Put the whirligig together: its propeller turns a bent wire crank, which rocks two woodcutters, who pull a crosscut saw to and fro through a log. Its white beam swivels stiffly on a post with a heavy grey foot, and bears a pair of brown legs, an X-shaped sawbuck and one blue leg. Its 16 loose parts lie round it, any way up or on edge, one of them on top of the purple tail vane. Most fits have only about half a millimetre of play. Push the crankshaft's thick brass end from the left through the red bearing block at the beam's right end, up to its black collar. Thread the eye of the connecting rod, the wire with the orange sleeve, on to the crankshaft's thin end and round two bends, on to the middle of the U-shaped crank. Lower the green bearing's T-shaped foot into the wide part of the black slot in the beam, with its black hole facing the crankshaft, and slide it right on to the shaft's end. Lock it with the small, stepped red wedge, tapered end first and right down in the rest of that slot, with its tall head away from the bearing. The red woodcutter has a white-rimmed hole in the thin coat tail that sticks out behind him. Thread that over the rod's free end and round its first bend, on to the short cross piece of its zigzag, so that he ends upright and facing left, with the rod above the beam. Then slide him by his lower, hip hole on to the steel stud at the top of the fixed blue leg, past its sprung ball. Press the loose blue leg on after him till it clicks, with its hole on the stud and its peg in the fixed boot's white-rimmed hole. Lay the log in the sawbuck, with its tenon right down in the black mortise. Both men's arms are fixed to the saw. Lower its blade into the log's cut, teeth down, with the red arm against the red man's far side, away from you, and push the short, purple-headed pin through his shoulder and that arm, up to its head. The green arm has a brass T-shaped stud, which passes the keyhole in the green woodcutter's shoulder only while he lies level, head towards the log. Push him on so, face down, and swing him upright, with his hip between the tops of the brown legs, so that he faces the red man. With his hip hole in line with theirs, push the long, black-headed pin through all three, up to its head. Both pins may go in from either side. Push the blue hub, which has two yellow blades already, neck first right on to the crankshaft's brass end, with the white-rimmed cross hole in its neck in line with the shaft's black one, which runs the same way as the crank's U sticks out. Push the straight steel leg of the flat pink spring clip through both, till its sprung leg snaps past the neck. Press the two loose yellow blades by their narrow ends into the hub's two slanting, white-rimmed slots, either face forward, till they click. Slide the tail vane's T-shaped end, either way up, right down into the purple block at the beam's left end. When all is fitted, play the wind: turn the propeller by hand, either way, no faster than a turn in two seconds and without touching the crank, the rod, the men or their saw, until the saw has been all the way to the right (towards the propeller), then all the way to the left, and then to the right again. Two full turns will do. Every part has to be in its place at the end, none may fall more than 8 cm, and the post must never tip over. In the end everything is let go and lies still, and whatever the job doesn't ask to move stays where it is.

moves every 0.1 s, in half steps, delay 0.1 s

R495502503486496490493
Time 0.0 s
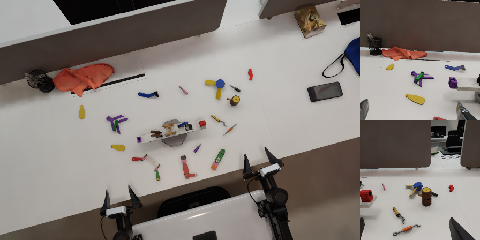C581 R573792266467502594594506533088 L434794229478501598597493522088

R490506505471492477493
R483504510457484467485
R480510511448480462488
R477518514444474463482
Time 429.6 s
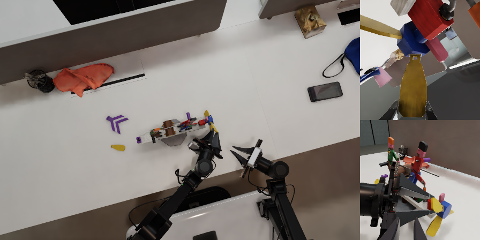C581 R548786267413506548549501587016 L533798289534523591431441541027

L498504506496500499490
L501504504
L499504504497498497490
L499504504
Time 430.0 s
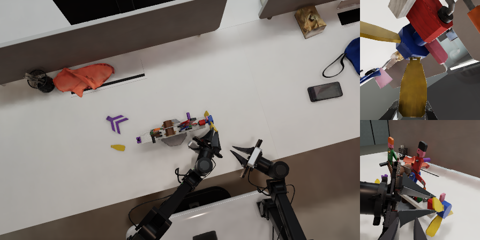C581 R548786267413506548549501587016 L533799290534524591431441542027

L498506506495498496490
L498508506
L498508506
L499508504
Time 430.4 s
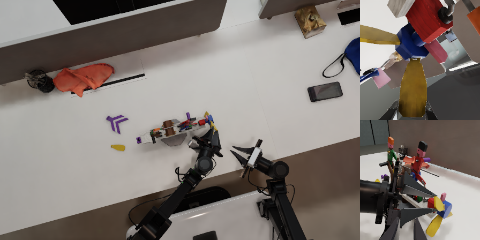C581 R548786267413506548549501587016 L533798291534525591430443542027

L498508501
L498508499
L498508499
L498508501
L498508499
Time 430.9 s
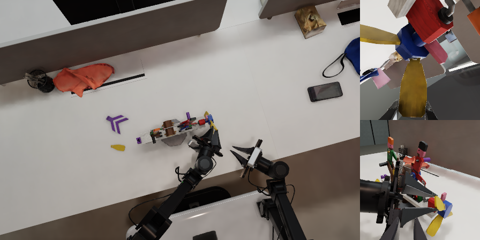C581 R548786267413506548549501587016 L533798291533525591429443542027

L498508499
L498506499
L500504500
hold
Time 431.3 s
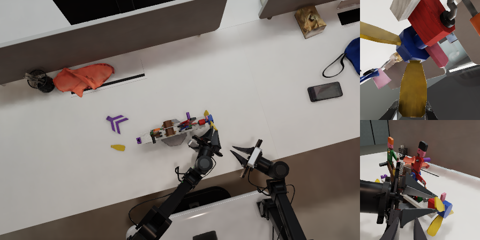C581 R548786267413506548549501587016 L533800291534526590430443543027

hold
hold
hold
L500498500500500500514
L500498500500500500512
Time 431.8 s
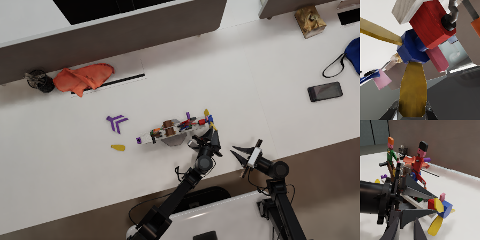C581 R548786267413506548549501587016 L533800291534526590430443543027

L500498500500500500510
L500496500
L500496500
L500496500
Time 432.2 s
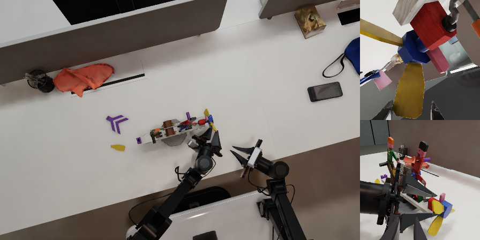C581 R548786267413506548549501587016 L533800291534527590430443543038

L495494488
L491492481
L493488481
L497484482
L497486482
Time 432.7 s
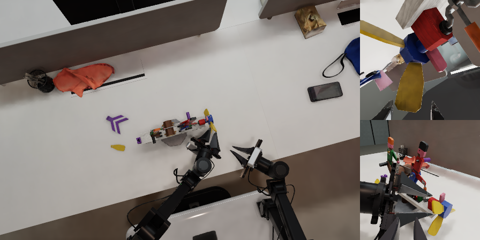C581 R548786267413506548549501587016 L531800288533527590430443543038

L496488484
L496488486
L496488484
L496488484
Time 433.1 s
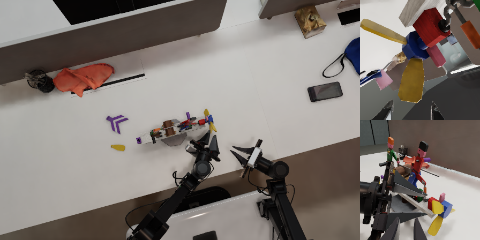C581 R548786267413506548549501587016 L530799285533528590430443543038

L499488489
L499490496
L501492498
L501494498
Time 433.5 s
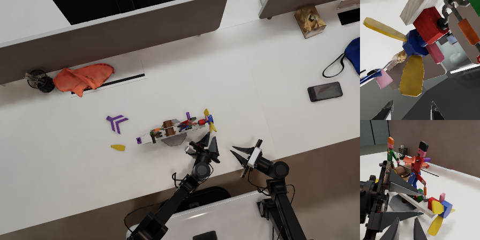C581 R548786267413506548549501587016 L530798284533527590430443543038

L501494498
L501494498
L500494500
L500496500
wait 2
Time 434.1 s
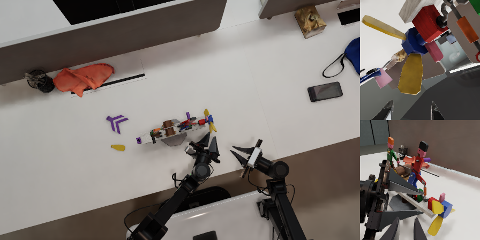C581 R548786267413506548549501587016 L530798284533526590430443543038

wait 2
R490496520498492493500 L490486507496502507500
R482494541498484487500 L481472515491504516500
R471498566497470482492 L468458518487506523500
R464504581497460480492 L458462515484508529500
R464518590498456487487 L456468508484510529500
